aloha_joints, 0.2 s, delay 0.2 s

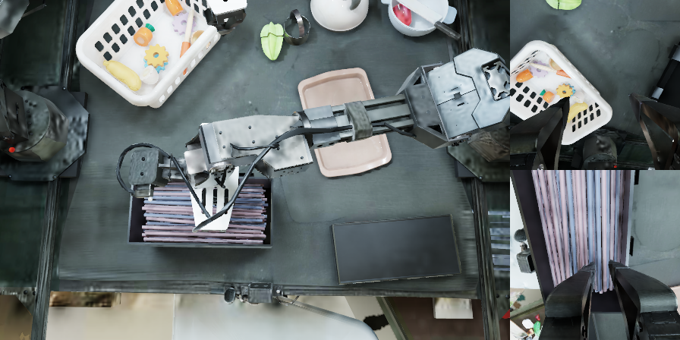R joints 14 40 -52 2 94 16, -149 70 184, -6 12 -99, 100 -1 -7, 12. L joints 16 16 -33 0 106 -1, 116 65 280, 1 0 -100, -96 -27 -1, 62. Camera -250 -8 838, 21 3 -98, 1 -100 -3
[0.275, 0.287, -0.573, -0.002, 1.853, -0.015, 1.00, 0.237, 0.692, -0.911, 0.037, 1.635, 0.277, 0.20]

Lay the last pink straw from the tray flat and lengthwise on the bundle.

[0.275, 0.287, -0.573, -0.002, 1.853, -0.015, 0.99, 0.235, 0.681, -0.901, 0.037, 1.627, 0.280, 0.19]
